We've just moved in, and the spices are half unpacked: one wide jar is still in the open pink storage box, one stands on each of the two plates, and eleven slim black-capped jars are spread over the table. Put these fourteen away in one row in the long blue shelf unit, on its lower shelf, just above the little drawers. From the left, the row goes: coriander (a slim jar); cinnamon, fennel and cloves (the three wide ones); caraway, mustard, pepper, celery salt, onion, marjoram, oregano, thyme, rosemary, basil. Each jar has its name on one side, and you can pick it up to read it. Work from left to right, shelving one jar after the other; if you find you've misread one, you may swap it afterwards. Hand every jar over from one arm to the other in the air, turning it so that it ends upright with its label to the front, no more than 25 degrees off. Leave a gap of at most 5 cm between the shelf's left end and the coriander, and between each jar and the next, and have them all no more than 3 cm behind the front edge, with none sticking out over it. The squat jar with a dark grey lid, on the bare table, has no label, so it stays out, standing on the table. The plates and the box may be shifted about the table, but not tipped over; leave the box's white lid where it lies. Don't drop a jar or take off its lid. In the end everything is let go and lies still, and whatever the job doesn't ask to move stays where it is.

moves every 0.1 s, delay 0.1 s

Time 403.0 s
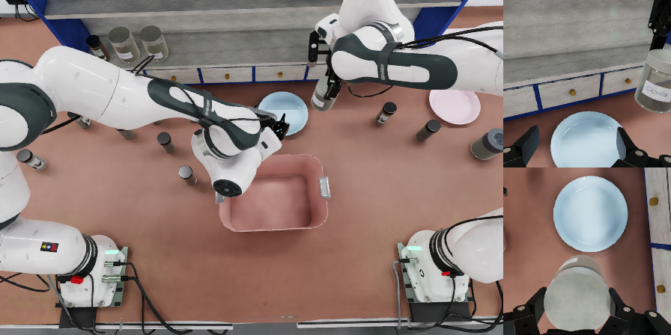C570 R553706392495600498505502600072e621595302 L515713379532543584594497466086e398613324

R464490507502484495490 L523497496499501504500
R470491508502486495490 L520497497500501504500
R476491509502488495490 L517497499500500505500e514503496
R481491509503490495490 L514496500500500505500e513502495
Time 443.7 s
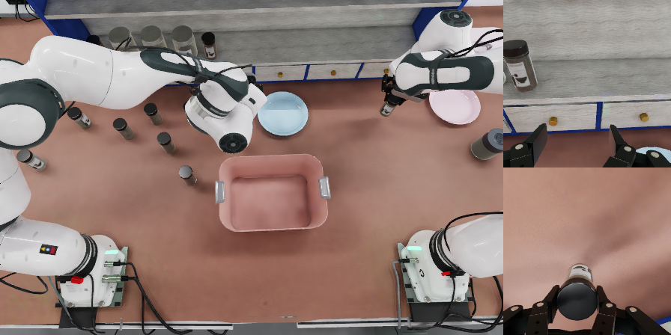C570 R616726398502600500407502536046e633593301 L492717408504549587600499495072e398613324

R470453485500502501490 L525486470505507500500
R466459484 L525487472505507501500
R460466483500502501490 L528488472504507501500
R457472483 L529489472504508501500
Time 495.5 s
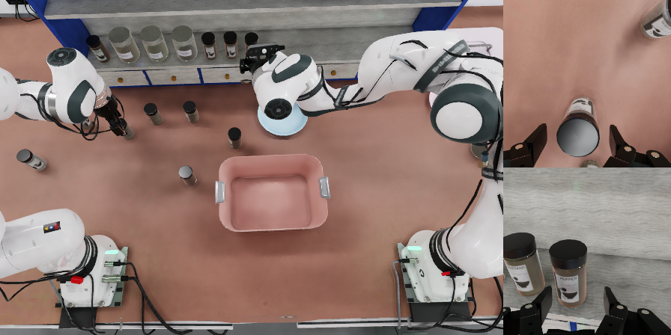C570 R502716435483545588598500519063e603625334 L385742379501600500458500591072e374593296

R497501503
R497501503
R497501503
R497501503
R497501503
R497501503
R497501503
R497502503
R497502502
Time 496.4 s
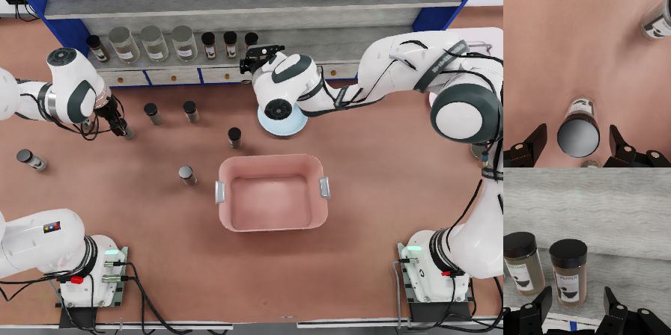C570 R502716435483545588598500519063e603625334 L385742379501600500458500591072e374593296

R498503501
R498503500
R498502500
R498500499
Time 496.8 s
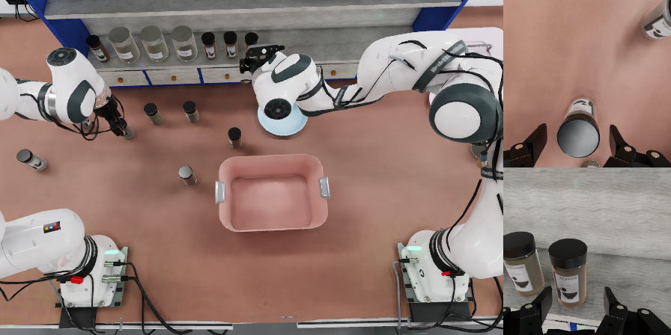C570 R501717436483545588598500518063e603626335 L385742379501600500458500591072e374593296

hold
R500498495 L500499500500500501460
R501497491 L500500500500500500460
R501496484 L500500500500500500460
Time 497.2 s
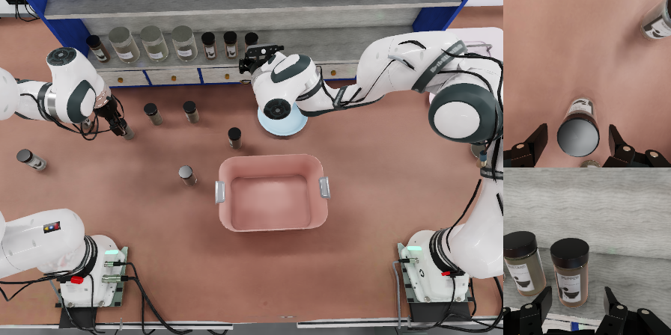C570 R501716435483545587598501519063e603626335 L385741379500600500458500591053e375593296

R502494477 L499501500500500500460
R502493468500499499500 L499494500500507500460
R502492461500499498500 L500487500500514500460
R499490456501498498510 L500478500500522500460
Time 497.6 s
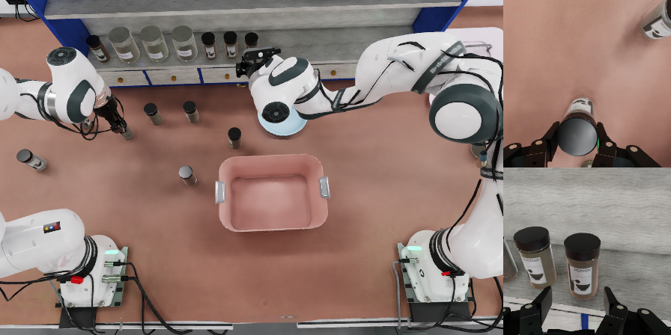C570 R498717431481546586598501521063e603626334 L385741379500600500460500592044e375593295

R496489453501497499510 L501472501500526500490
R493489452502497499509 L503468501500528499490
R492490452502497499500 L505468501500528498490
R491491453502496499500 L506469501500529497490
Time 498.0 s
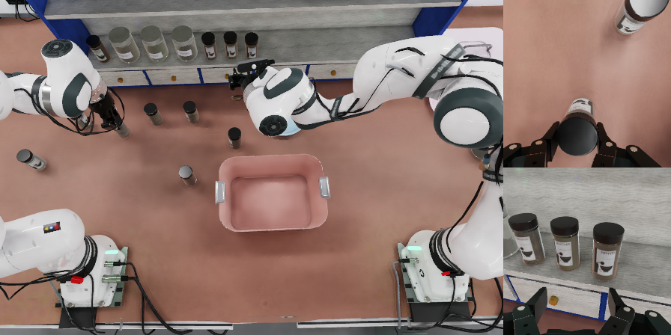C570 R490716418476547585596501527072e601622330 L384733379498600499487500599044e377591289

R491491454502496499500 L506470501500529497490
R491491455502496499500 L507472501500529497490
R491491456502496499500 L508473501500528497490
R490491456502496500500 L509475501500528497490
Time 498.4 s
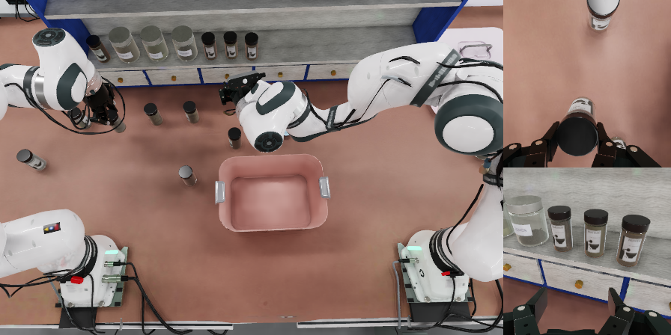C570 R483716405470547583594501533072e599621327 L384725379497600499516501599044e379590282

R490492456502495500500 L509476501500529496490
R490492456502495500500 L511478501500529496490
R490492457503495499500 L511480502500529496490
R490491457503496499500 L513482502500529496490
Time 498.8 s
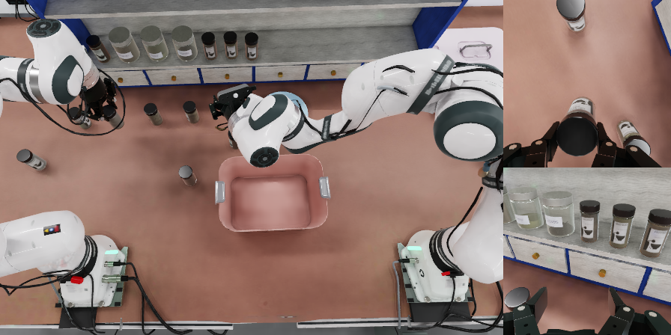C570 R475716392464548580592501540072e596620324 L385718379496600500543502590044e381590277

R489491457503496500500 L514483502500529496490
R489491458503495500500 L516485502500529496490
R490492460502495500500 L516486501499529496490
R492493463502496499500 L518488501499529496490
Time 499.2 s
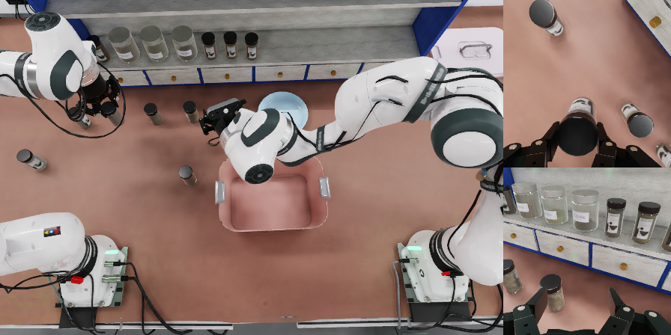C570 R468715381460547578589501545072e594620322 L387714378496600500564502577044e381590274

R494493466502496499500 L518489502499529496490
R495494469502497499500 L520491502500529496490
R496495472503497499500 L520493502500529496490
R499496476503498499500 L521495502499529496490
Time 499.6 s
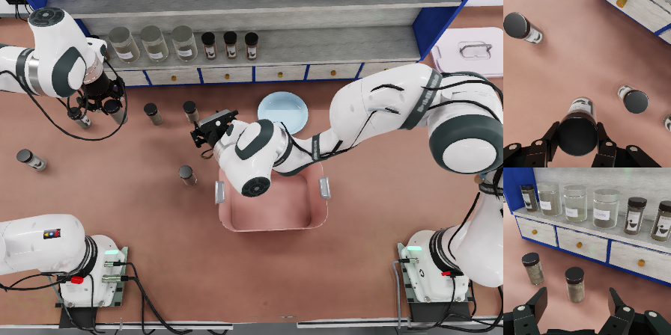C570 R461714370455547576586502550072e591620319 L392711378496600500585503552044e381590273

R500497479502498499500 L522496501499529496490
R504498486 L522496502499529496490
R507498492 L522497502499529496490
R509499496 L522497502499529496490
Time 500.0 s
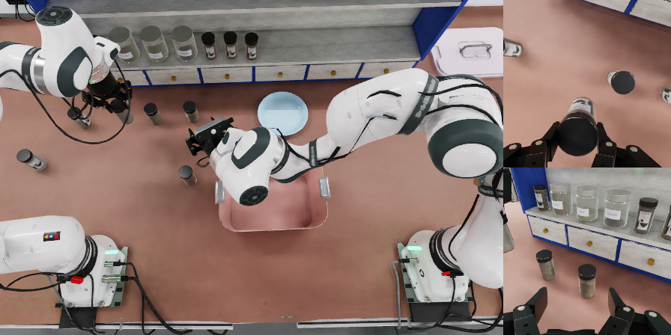C570 R459713366453546575585502552072e590620318 L397710378497600501596503527044e381590272

R510499497 L523498503499529497490
R510499497 L523498503499530497490
R510499497 L523499503499530497490
R509498497 L522500503498530497490
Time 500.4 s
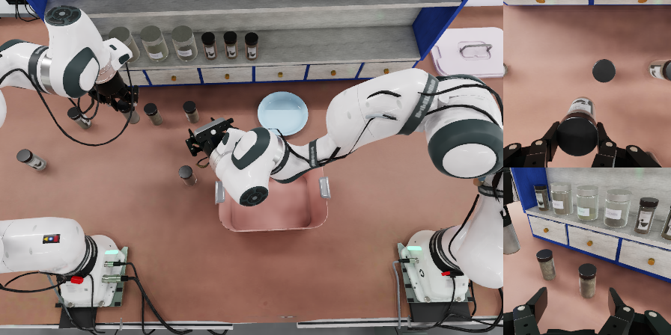C570 R459714366453547575585502552072e590620318 L403709377497600501600503498044e381590272

R508497498 L521500504498530497490
R506495499 L521500505498530497490
R504494499 L522501505498530497490
R503496500 L522502505498530498490
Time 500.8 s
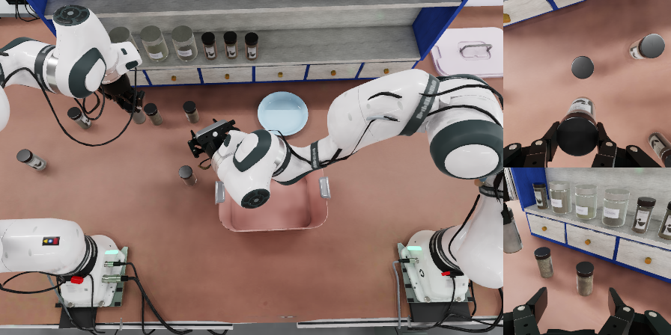C570 R461714365454546576585500552072e591619317 L408708377498600501595503470044e381590271

R502498501 L523503506498530498490
L523504506498530498490
R500502501 L522504507498530498490
R499503500 L522505507498530498490
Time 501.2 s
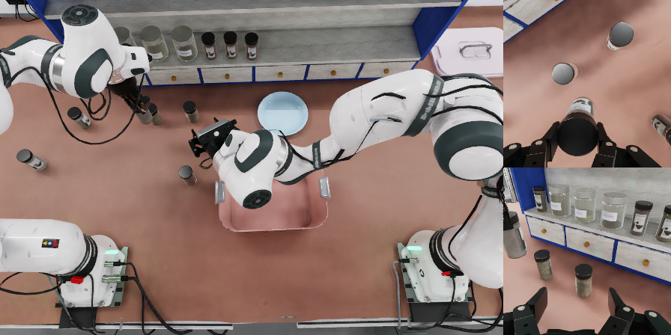C570 R462713365454545576585500552072e591618317 L413707376498600502583502445044e381590271

R499502499 L522505508498530498490
R498502499 L522505508498530499490
R498502499 L522505508498531499490
R499502500 L522505508498531499490
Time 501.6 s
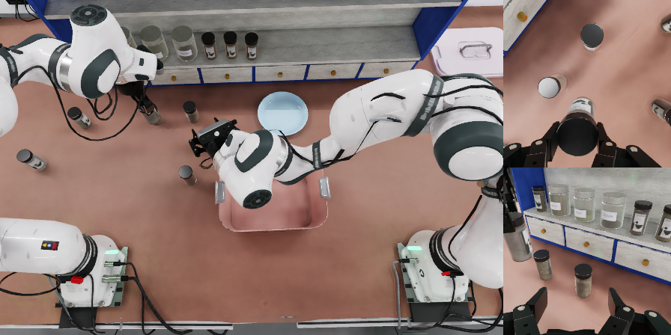C570 R462713365454545576585500552072e591618317 L419706376499600502565502424044e381590273

L521505508498531499490
L521505508498531499490
L521505508498531500490
L522505508498530500490
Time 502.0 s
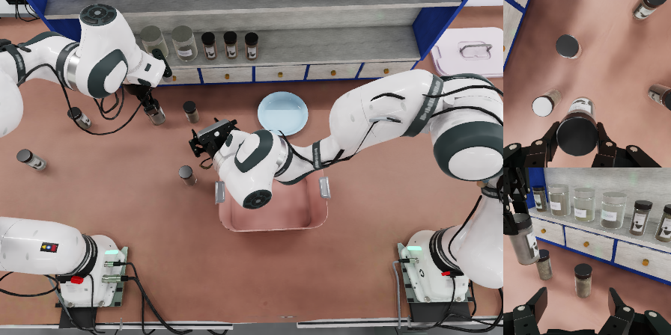C570 R462713365454545576586500552072e591618316 L424706376499600502540502408044e382590274

L522505507498530500490
L523505507498531499490
L523505507498531499490
L523505507498531499490
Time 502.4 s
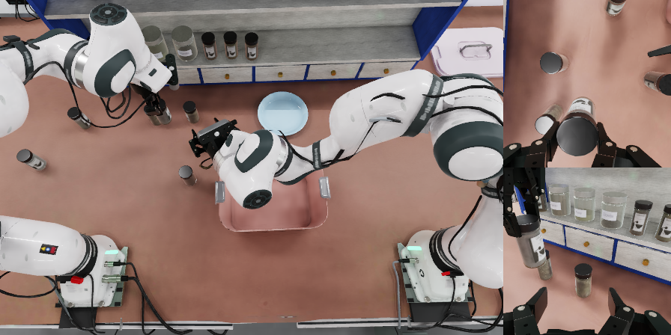C570 R462713365454545576585500552072e591618316 L429705376499600502513502401044e382590276

L523505507498531500490
L523506507498531500490
L524506507498531500490
L524506507498531500490
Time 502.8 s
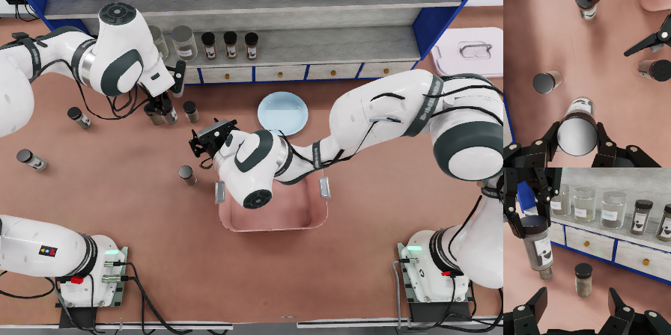C570 R462713365454546576585500552072e591618317 L434704376499600502484502401044e383590277

L524506507498531500490
L524506507498531499490
L525505507498531499490
L525506507498531499490
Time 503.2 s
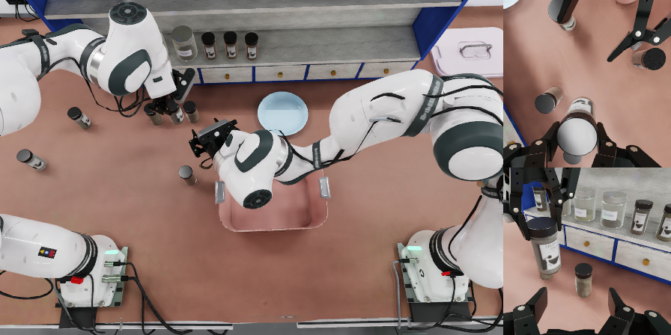C570 R462713365454546576585500552072e591618317 L439704376499600502457501410044e383590279

L525506506498530500490
L525506506498530500490
L525506506498531500490
L524506506498529499490
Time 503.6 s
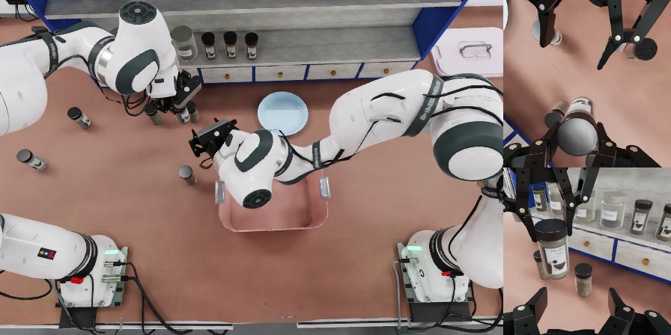C570 R462713365454546576586500552072e591618317 L445703376499600502433501426044e384591281

L522506507498526499490
L520506507498523500490
L516507507498517500490
L515507506498516499490
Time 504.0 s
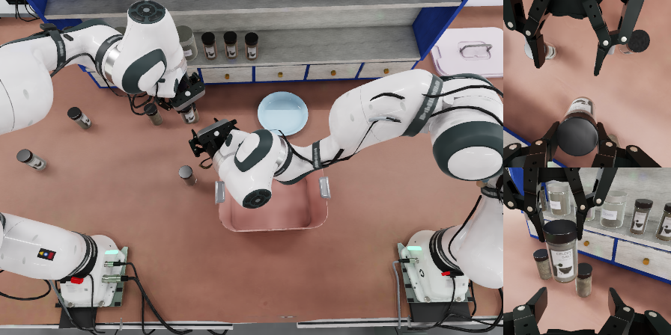C570 R462713365454546576586501552072e591618317 L448703376499600502419500441044e385591283

L516507506498516499490
L516507506498518499490
L517507506498516499490
L514507506498512499490
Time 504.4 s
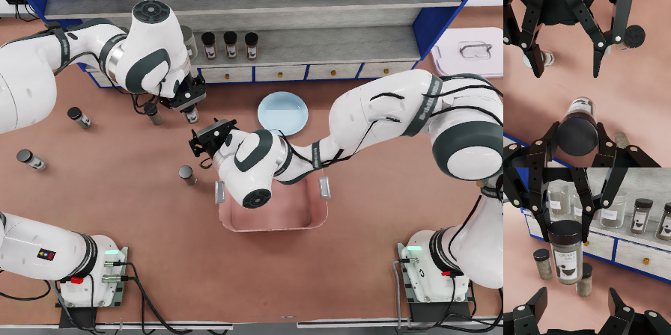C570 R462713365454546576586501552072e591618317 L451703376499600502412500452044e386591284

L511507506498508499490
L509507506498506499490
L508507506498505500490
L508507506498505500490
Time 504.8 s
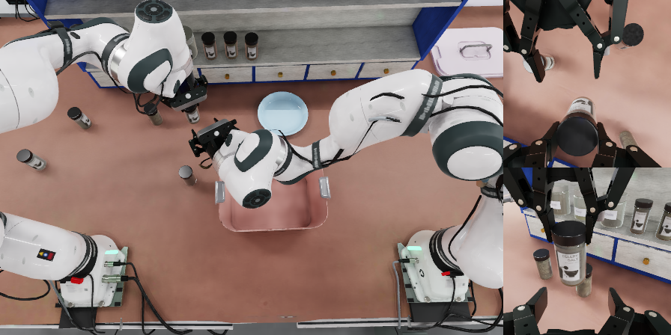C570 R462713365454546576586501552072e591618317 L451703376499600502411500455044e386591285

L508508506498504499490
L508507506498503499490
L505506505
L502503504
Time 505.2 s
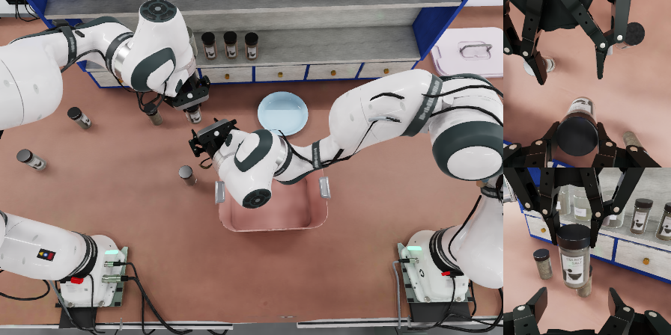C570 R462713365454546576586501552072e591618317 L454705377500600500409500458044e387592287

L500500502
L498498501
L497497499
L497498498
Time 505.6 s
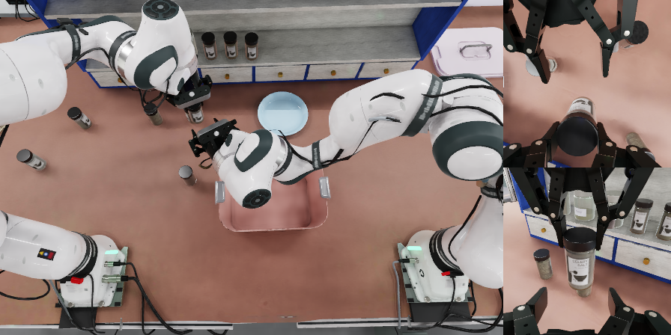C570 R462713365454546576586501552072e591618317 L454705378500600500409500459044e387592289

L497498498
L498498498
L498498498
L498498498
L497498498
L497499498
L497500498
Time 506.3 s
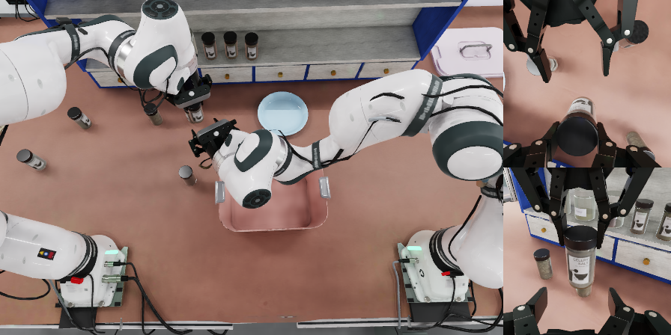C570 R461713365454546576585500552072e591618317 L454705378500600500409500459044e387592289

L497501497
L498502497
L498501498
hold
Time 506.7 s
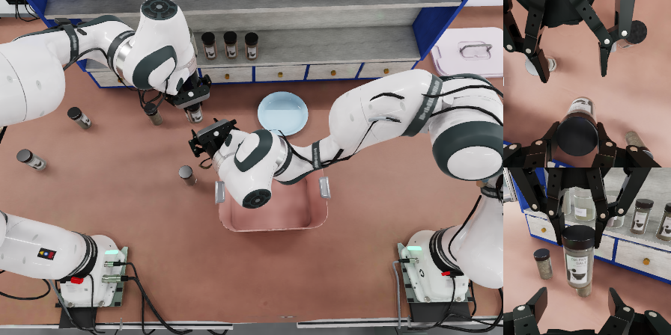C570 R461713365454546576585500552072e591618317 L453705377500600500409500459044e387592288

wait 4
R495501507
R490502515
R485504523
R482508528
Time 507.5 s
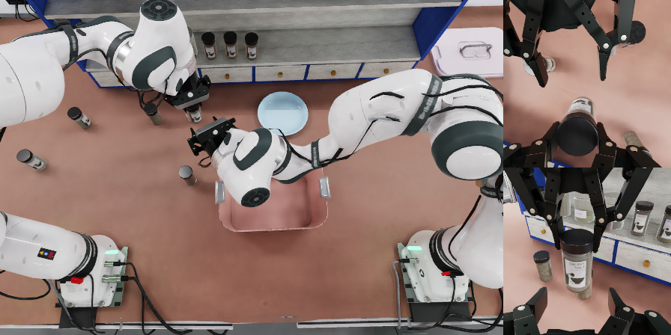C570 R460712368454545576586500552072e590620318 L453705377500600500409500459044e387592288

R481510528
R480511525
R482509520500500500500
R484507516
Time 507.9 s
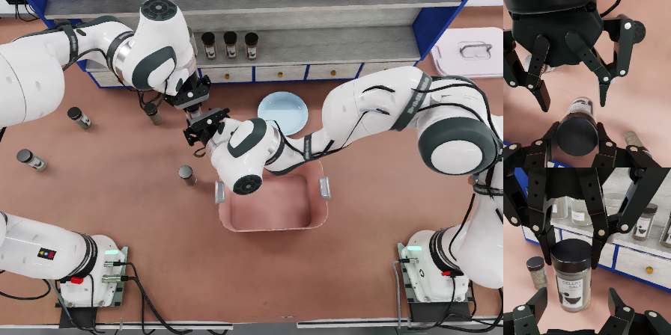C570 R456714376455546576586500551072e588624321 L453705377500600500409500459044e387592288

R486505511
R488504507
R490503504
R492502501
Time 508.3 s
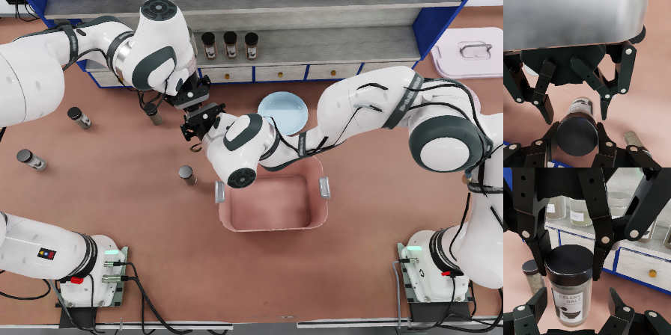C570 R454715379455547576586500550072e587628322 L453705377500600500409500459044e387592288

R494502500
R495501500
R495501500
R495501500
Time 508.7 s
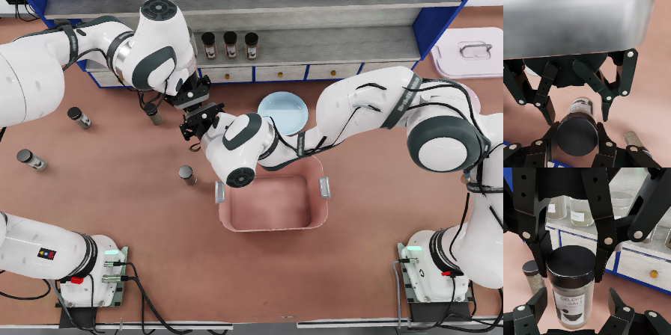C570 R453715379455547576586500550072e586628322 L453705377500600500409500459044e387592288

R496501500
R497501500
R498501500501499500460
R499500500501499500460
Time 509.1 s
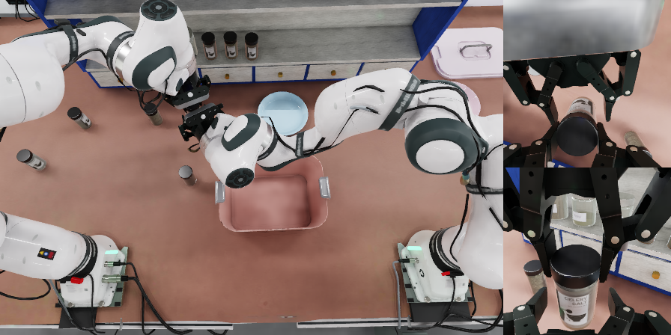C570 R453716378455546576586500551072e586629322 L453705377500600500409500459044e387592288

R499499500501499501460
R500499501501500501460
R500499500501500501460
R500499500501500501460
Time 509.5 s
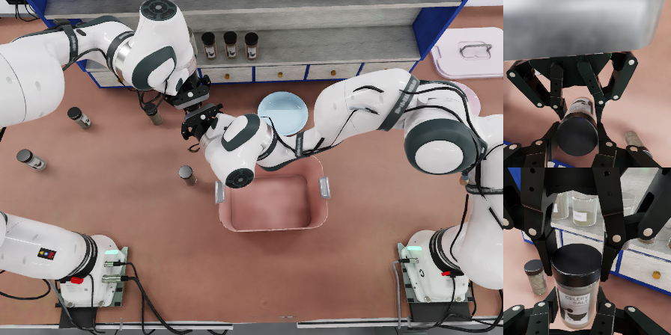C570 R452716379455546576586499551044e586629322 L453704378500600500409500459044e387592288

R500499500500500501460
hold
hold
hold
hold
